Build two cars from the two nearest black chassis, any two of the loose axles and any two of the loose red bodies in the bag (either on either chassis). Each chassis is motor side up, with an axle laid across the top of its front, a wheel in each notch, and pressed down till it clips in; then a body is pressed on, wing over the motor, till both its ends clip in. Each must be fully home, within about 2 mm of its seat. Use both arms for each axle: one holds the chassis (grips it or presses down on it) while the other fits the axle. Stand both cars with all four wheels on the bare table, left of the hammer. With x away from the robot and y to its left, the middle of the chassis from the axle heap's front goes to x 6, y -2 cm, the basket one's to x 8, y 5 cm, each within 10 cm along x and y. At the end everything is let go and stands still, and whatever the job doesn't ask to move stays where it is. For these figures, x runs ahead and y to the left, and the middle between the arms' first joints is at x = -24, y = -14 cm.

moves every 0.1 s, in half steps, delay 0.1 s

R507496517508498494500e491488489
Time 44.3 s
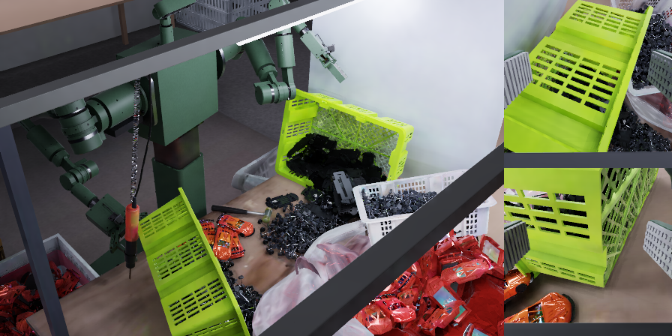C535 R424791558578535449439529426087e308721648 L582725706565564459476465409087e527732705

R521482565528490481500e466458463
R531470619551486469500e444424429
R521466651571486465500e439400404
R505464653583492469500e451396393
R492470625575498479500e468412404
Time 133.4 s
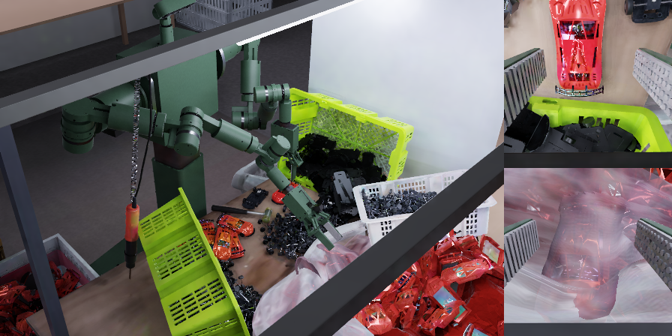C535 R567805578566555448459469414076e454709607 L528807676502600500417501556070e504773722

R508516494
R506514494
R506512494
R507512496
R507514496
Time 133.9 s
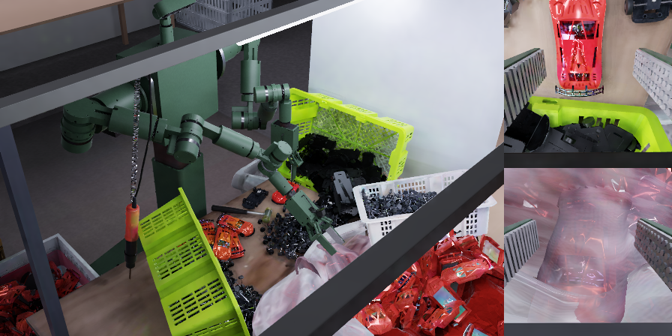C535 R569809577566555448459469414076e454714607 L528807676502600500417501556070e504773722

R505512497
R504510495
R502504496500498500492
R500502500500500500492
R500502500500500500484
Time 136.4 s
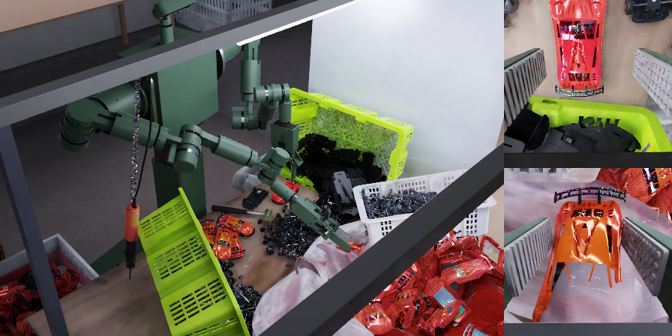C535 R578804577577539449465458416057e452724610 L528807676502600500417501556070e504773722

R505490489
R507486488502500496490
R505490489506500494490
R502486492
R498480497
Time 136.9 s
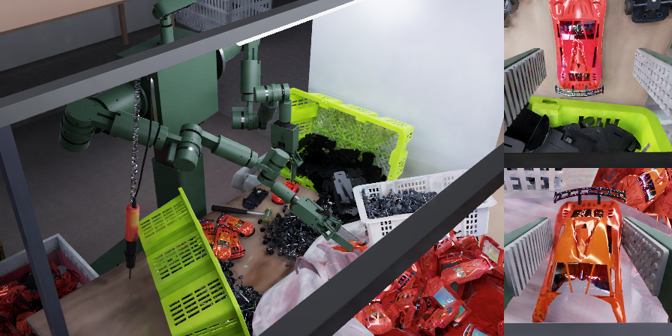C535 R579801575579537451464462415057e453721609 L528807676502600500417501556070e504773722

R496476501
R496476501
R491476504
R486476507
R493482507
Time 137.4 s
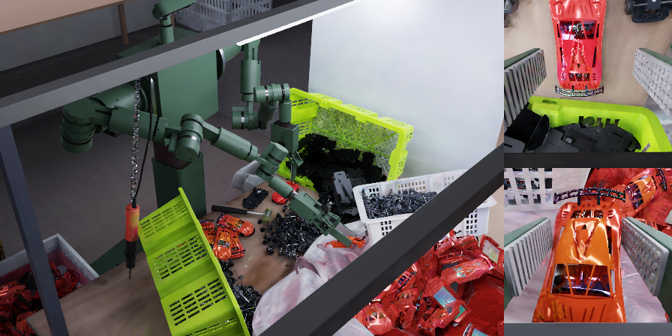C535 R577796575578537450464462415057e453713608 L528807676502600500417501556070e504773722

R493482507
R487480509e503466486
R492484510e502476484
R499494510
R504496509
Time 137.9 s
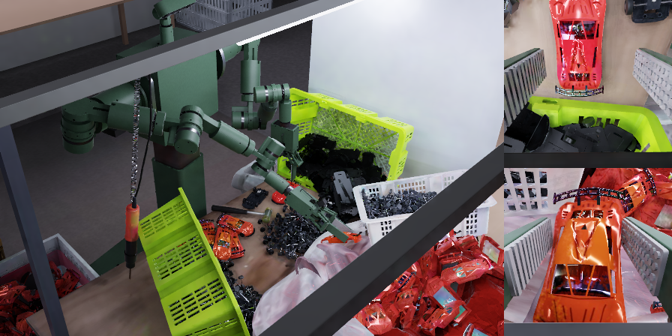C535 R574792576578537450464462415057e454707607 L528807676502600500417501556070e504773722

R503498508
R503498508
R504498509
R503498505
hold
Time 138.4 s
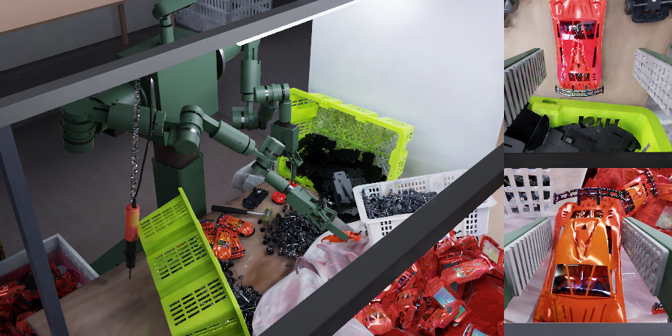C535 R575792576579537451464462415057e454707607 L528807676502600500417501556070e504773722

hold
hold
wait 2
R501502504499498503490e501494497
R503504512501488509490e501480487
R507504524501478516490e499458477
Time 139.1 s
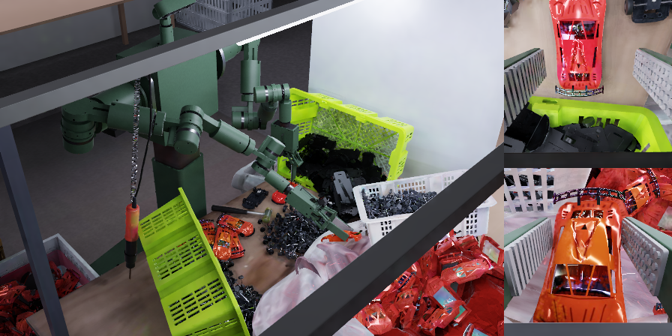C535 R575793578579540454469462413057e454703605 L528807676502600500417501556070e504773722

R504500538502468521490e496442469
R494496559504460521490e493426464
R479484581504454524490e485416462
R462470602505450523490e477406462
R448454616508448519490e468404466
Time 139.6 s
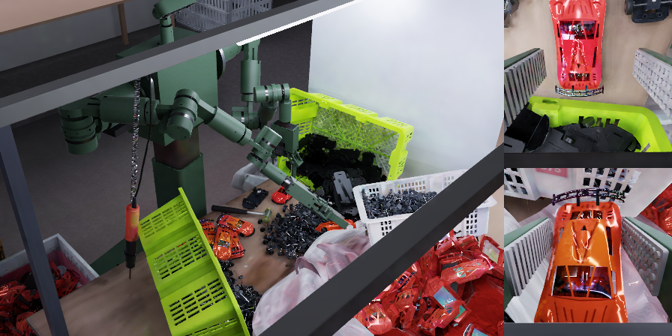C535 R570791599580559489515463408057e450685597 L528807676502600500417501556070e504773722

R431446625508446516490e462408472
R423440623509450513490e460416476
R421442610507456510490e462430482
R435450584506466506490e468448485
R463468549504480502490e481470493
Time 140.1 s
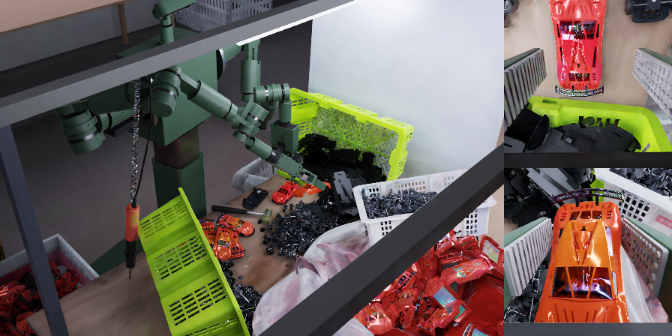C535 R551778630569567527557473422057e442666591 L528807676502600500417501556070e504773722

R487486516500494500490e492488498
R498498501
hold
hold
hold
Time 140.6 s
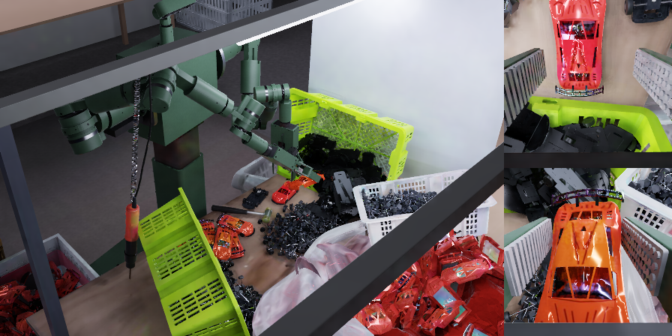C535 R548777632567567530560474424057e442667590 L528807676502600500417501556070e504773722

R484524520503494505490e508512497
R443584566509478518490e526544492
R391640618516460528490e543580488
R346656652525450531490e548604490
R328634660530450531490e543612496
R345592636527458523490e531598499
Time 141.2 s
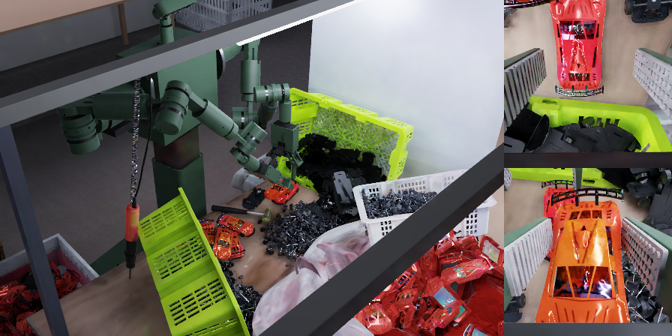C535 R514809667531570564588505452057e449682588 L528807676502600500417501556070e504773722

R396548586519472514490e516564502
R459518532509490506490e507526503
R494504506
hold
hold
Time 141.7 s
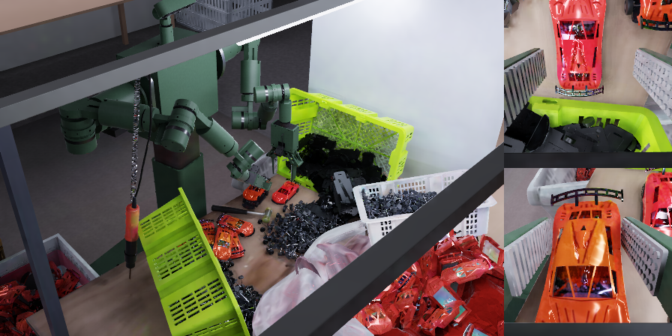C535 R505813674523567571591511460057e452692588 L528807676502600500417501556070e504773722

hold
R500508500500502500490
R500514500499504498490
R500514500
R500508500
R501508502498502501490
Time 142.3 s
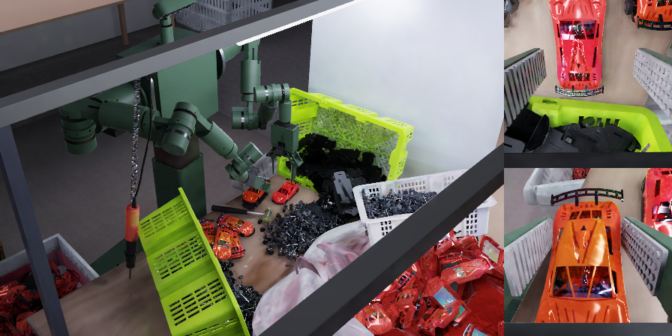C535 R505816674524567570590511458057e452694588 L528807676502600500417501556070e504773722

R501510502
R500510500
R500510500499502498490
R500506500
R498504501
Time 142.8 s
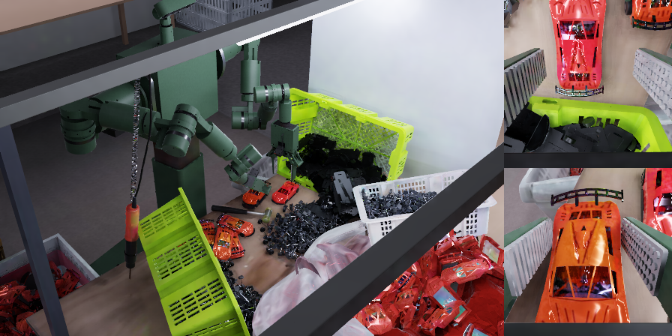C535 R505818674526568569590510457057e453696588 L528807676502600500417501556070e504773722

R500506500
R500506500
R500506500
R502506499
R500506500
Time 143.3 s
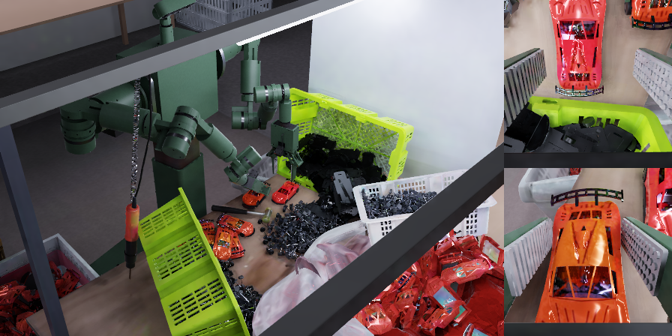C535 R505820674526568569590510457057e453697588 L528807676502600500417501556070e504773722

R500504500
R500504500
R500504500
R500504500
R500504500
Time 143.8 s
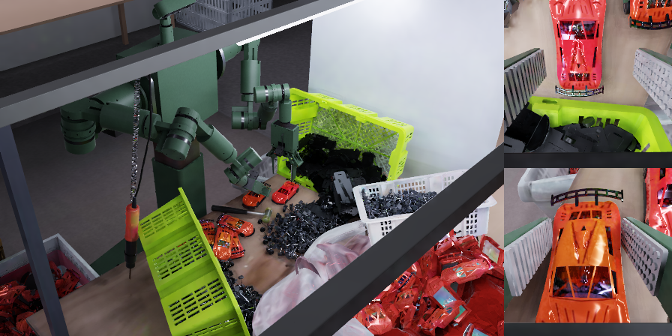C535 R505821674526568569589510457057e453698588 L528807676502600500417501556070e504773722

R500504500
R500506500
R500506500
R500504500
R500504500
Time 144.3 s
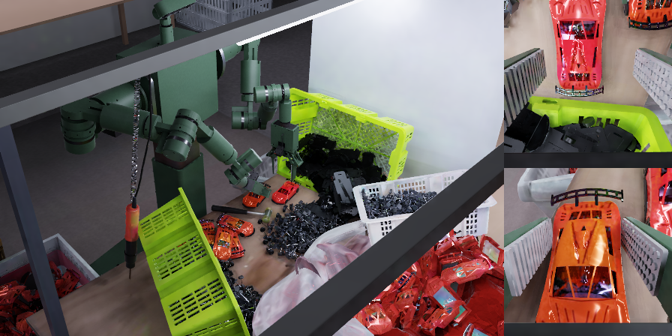C535 R505822674526568569589510457057e453699588 L528807676502600500417501556070e504773722

hold
hold
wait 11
R499502498500500500516
R499502498500500500516
R499502498500500500513
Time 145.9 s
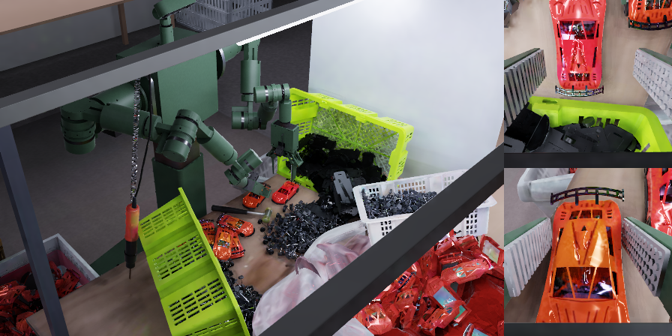C535 R505822674526568569589510456067e453699588 L528807676502600500417501556070e504773722

R500500500500500500505
hold
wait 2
R499490498
R499478498
R501472497
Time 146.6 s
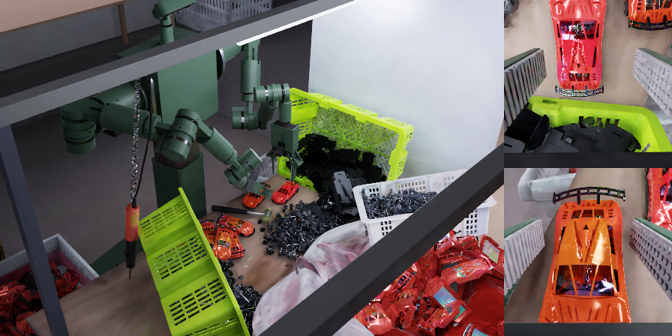C535 R505820674526568569590510457070e453697587 L528807676502600500417501556070e504773722

R499472496
R500474493
R499474491
R497474492
R498474489
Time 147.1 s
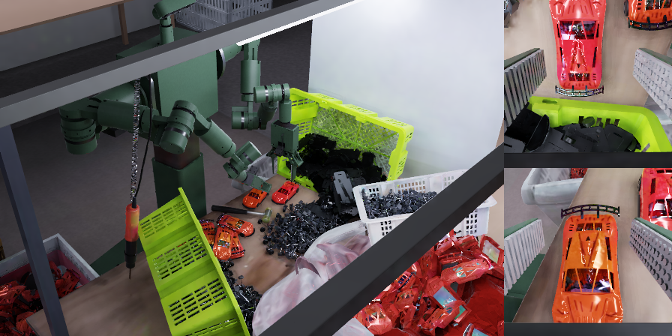C535 R504813672526568569590510457070e451691586 L528807676502600500417501556070e504773722

R497474488
R497474488
R499482491
R499492496
hold
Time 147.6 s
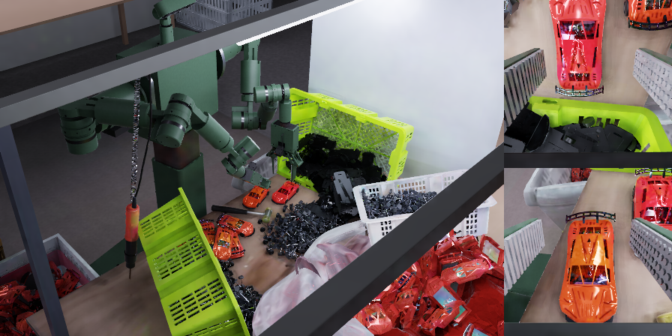C535 R503808670526568569589510457070e450686585 L528807676502600500417501556070e504773722

hold
hold
hold
hold
hold
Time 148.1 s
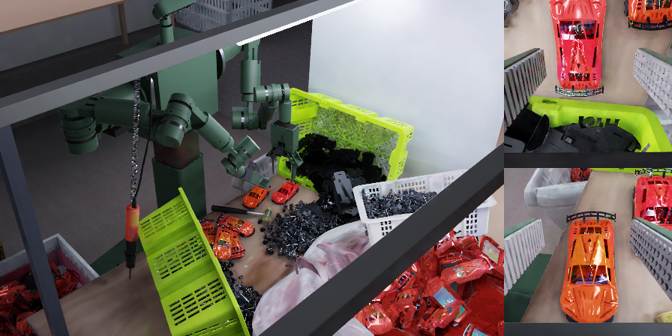C535 R503808670526568569589510457070e450686585 L528807676502600500417501556070e504773722

hold
hold
hold
hold
hold
